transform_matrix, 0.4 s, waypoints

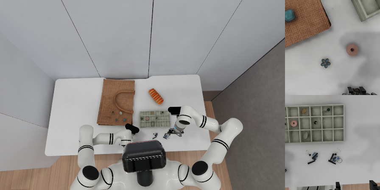R 213 -203 181, -11 0 -99, 0 -100 0, 59. L 172 94 11, 0 0 -100, -45 -90 0, 16. Camera 68 11 1303, 35 -1 -94, -4 -100 0
right matrix: 0.994 -0.004 -0.107 0.213 -0.004 -1.000 -0.002 -0.203 -0.107 0.002 -0.994 0.181; gripper: 0.059
left matrix: 0.895 -0.445 -0.001 0.172 -0.445 -0.895 -0.001 0.094 0.000 0.002 -1.000 0.011; gripper: 0.016

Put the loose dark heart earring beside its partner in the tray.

left matrix: 0.895 -0.446 -0.001 0.178 -0.446 -0.895 0.000 0.092 -0.001 0.001 -1.000 0.045; gripper: 0.000
